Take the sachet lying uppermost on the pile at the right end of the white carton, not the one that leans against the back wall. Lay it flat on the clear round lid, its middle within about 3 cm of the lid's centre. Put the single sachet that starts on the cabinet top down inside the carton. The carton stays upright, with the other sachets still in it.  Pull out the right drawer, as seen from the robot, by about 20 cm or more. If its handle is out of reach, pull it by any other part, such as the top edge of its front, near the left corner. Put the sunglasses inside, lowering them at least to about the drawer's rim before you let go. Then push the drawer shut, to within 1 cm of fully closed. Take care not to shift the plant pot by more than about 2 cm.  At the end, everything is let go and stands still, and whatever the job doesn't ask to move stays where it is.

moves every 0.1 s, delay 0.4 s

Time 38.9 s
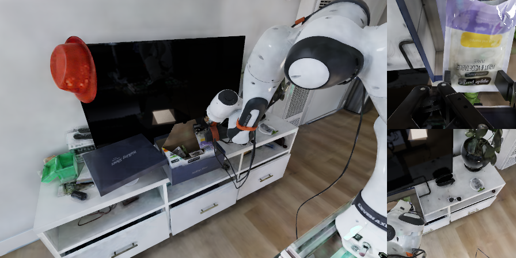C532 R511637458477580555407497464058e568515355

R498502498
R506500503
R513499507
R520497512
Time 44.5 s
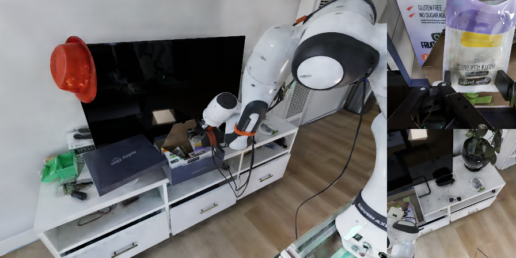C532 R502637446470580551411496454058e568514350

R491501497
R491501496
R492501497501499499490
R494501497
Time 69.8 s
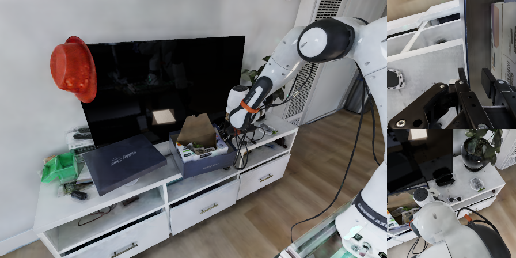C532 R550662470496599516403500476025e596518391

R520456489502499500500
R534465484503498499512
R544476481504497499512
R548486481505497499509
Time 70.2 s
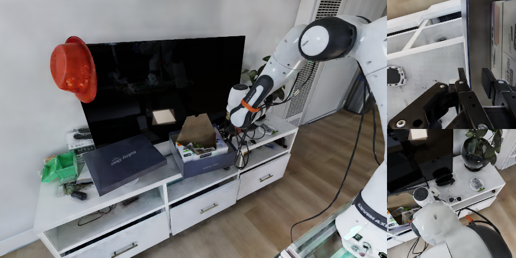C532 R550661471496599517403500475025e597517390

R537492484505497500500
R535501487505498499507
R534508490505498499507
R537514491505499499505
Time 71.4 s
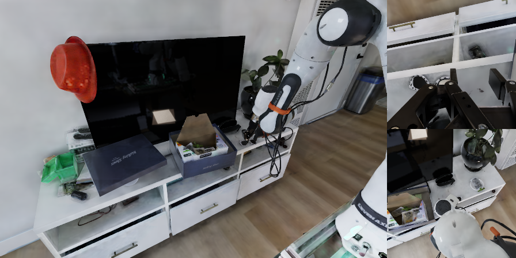C532 R581657463500597525404506474045e604506384

R503541517502506499500
R501543518502506499500
R500545519503506499500
R500550520503506499500
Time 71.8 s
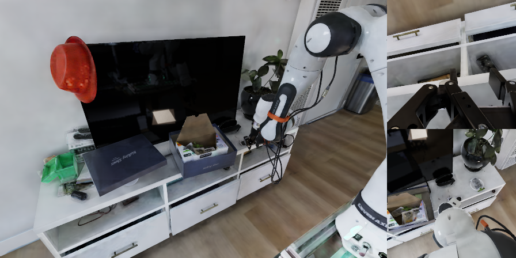C532 R586668463502597523403508477045e600513389

R498543518503505499500
R497545519504504499500
R496547521505503499500
R496551522506503499500
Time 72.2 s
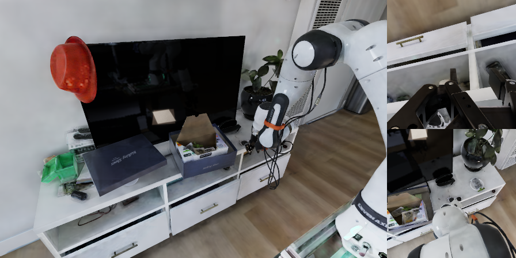C532 R589677464505597522402510481045e597521394

R495544520505503499500
R493546520505503499500
R492548522506503499500
R491551524506503499500
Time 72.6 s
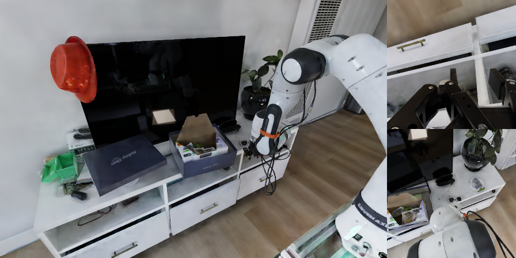C532 R591690467508597523402512484045e593534398

R491544521506502500500
R491547521506502500500
R492546521506502500500
R492544521506502499500
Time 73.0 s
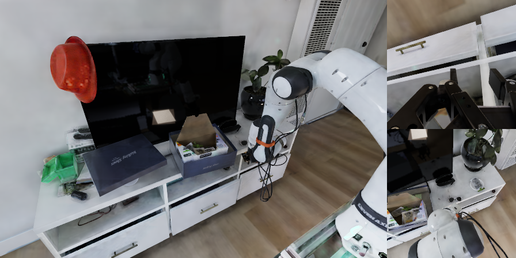C532 R591701469510597524402514486045e589544400

R491539519505502499500
R491535516505502500500
R491530515504502500500
R493526513504502500500
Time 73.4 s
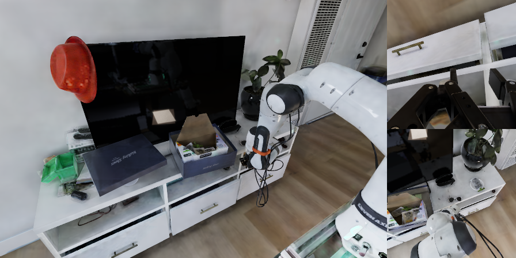C532 R591712472512596526402516488045e587557401

R494523512503502499500
R494520510503502499500
R494517509
R494516508
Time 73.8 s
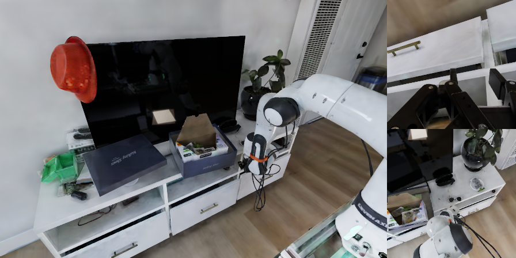C532 R590722475513595529402517489045e586568400

R495516507
R495517507
R496515506
R496513505
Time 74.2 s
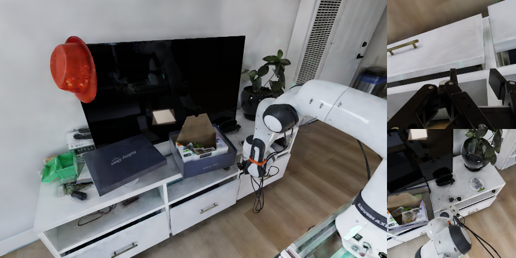C532 R590725477513594531402517490045e586573399

R497510505
R497508504
R497507504
R497504502
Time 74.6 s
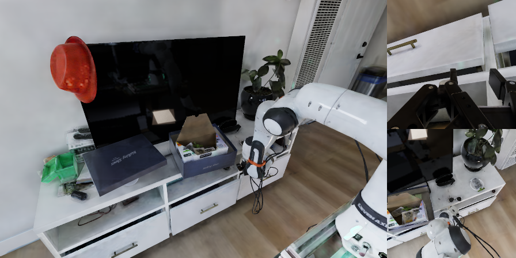C532 R590727478514594531402518490045e586575399

R498502501
hold
hold
hold
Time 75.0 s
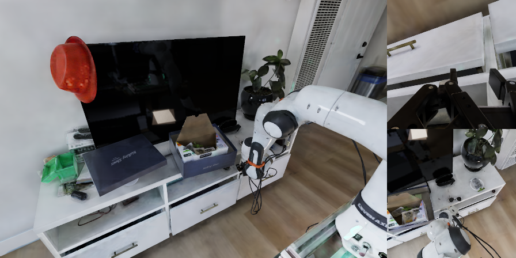C532 R589729479514594531402518491045e586578399

hold
hold
hold
hold
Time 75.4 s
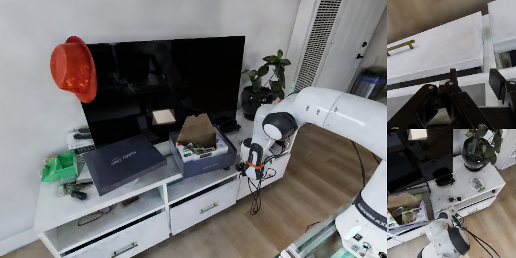C532 R589730479515594532402518492045e586579398

R500510503
R500520507
R499519507
R499524510
R500526511
R500524512
R499522511
R498520510
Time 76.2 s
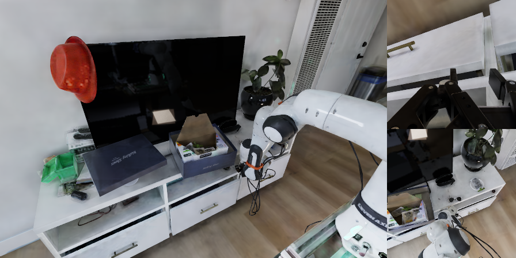C532 R589733480516594531402519492045e587582398

R498515508
R498513507
R499512507
R499512507
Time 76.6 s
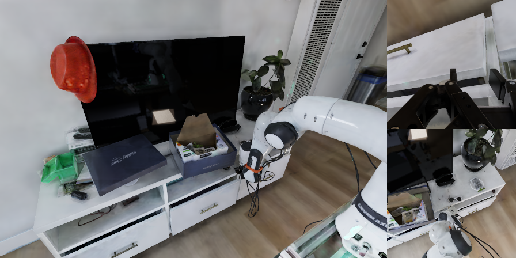C532 R589739481516594531402520492045e589589397

R500513507
R500513506
R500512506
R500509506
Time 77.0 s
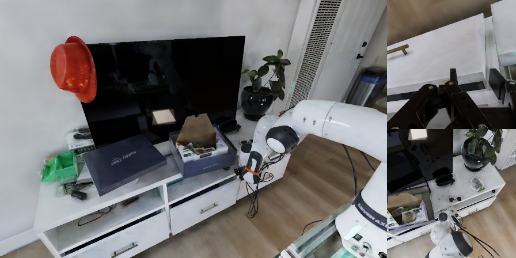C532 R588742482516594531402519491045e591593397

R500506505
R500504505
R501503505
R501503505
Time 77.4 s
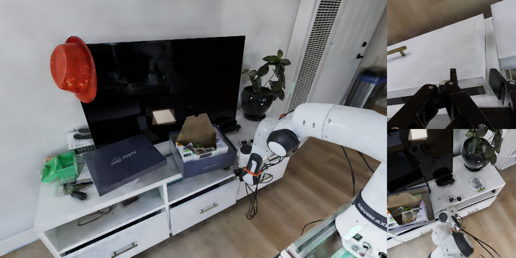C532 R588744482516594531402519491045e592596396

R502503503
R501503502
R501503502
R500503501
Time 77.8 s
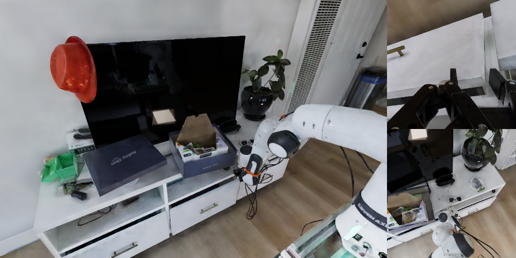C532 R588745483515594531402519491045e593597396

R500503501
R510503504501502501500
R519503506501503501500
R529503508501505501500
R536503509501506500500
R542503507501506500500
R548502505501506499500
R552502497500505498500
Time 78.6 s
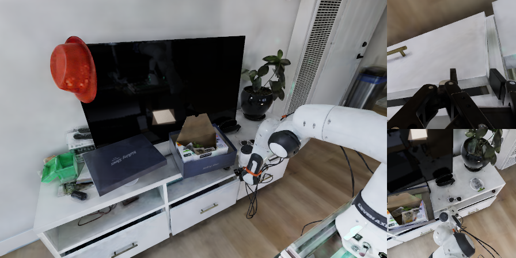C532 R589745483515594531402518493045e594597396

R557501490499505497500
R564501477496505495500
R571500464492505494500
R570500466492505493500
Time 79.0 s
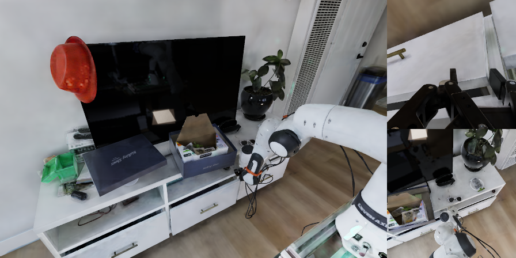C532 R589745483514594531401516495045e595597397

R567500471492504492500
R563500479493503492500
R567500471492503492500
R573500461490502491500
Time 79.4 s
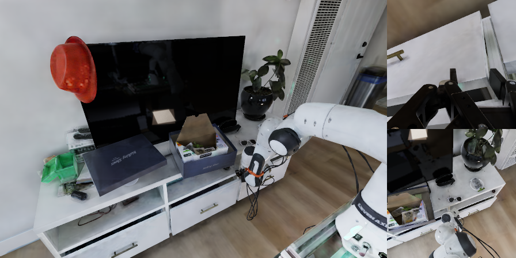C532 R591746480512594531401514496045e595596397

R571499464490502491500
R568499469491502492500
R564500477493502492500
R568499470492502492500
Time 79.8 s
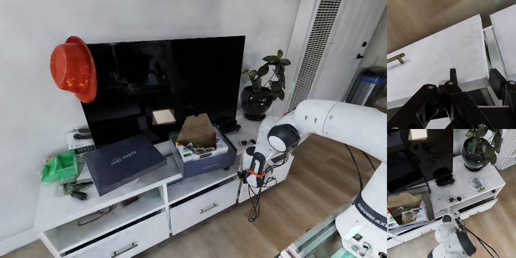C532 R593746476513595528401514498045e594593398

R573499460490502491500
R571499463491502491500
R568499469492501492500
R564499477493501492500
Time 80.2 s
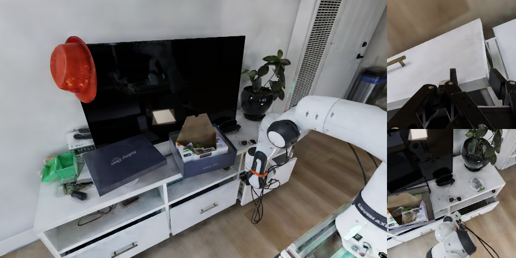C532 R596746470514596524401515498045e593589399

R567499470492501492500
R572499461490502492500
R571499464491502492500
R568499470492501492500
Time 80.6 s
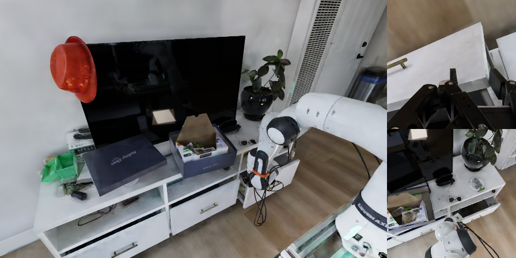C532 R599746464516597520401516497045e593587400

R563499477494501493500
R567499471492501492500
R572499461490501492500
R570499464491501492500
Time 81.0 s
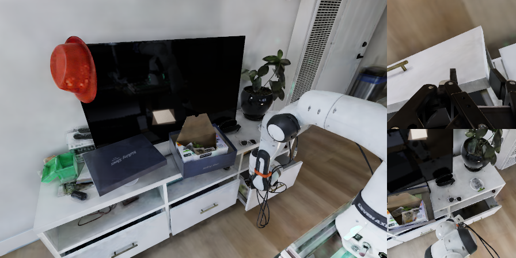C532 R602746458517597516402517497045e593585401

R567499470492501492500
R563499478494501493500
R565498474493501493500
R567498469492501492500
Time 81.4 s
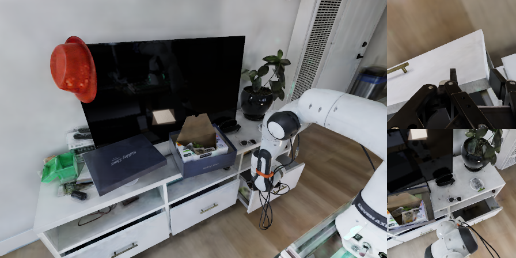C532 R604746455517598513402518497045e593583401

R566498472493501492500
R567498469493501492500
R564498475494500493500
R564498475494500493500
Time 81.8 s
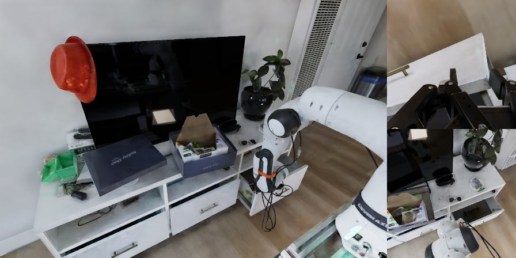C532 R608746448518598508402519497045e594581402

R563498476494500493500
R563498477494501493500
R562498479494501493500
R561498480494500493500
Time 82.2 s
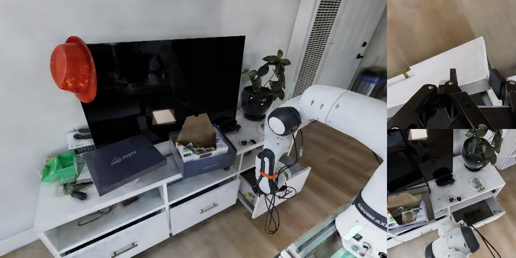C532 R611746443520598504402520496045e594580403

R560498483495500493500
R559498484495500493500
R559497483495500493500
R560497483495500493500
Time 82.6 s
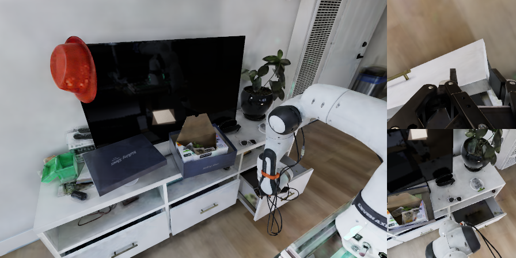C532 R613746439520598502402520496045e595579403

R559497485496500493500
R557497487496500493500
R556497490497500494500
R555497492497500494500
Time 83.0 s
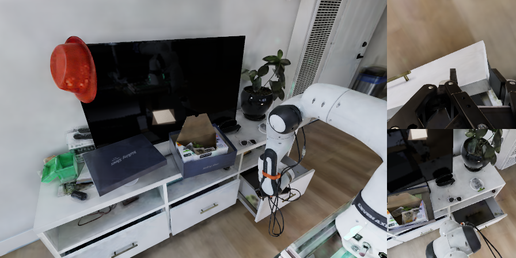C532 R614746437521598500402521496045e595579404

R554497493497500494500
R554497494497500494500
R554497494497500494500
R554497494497500494500
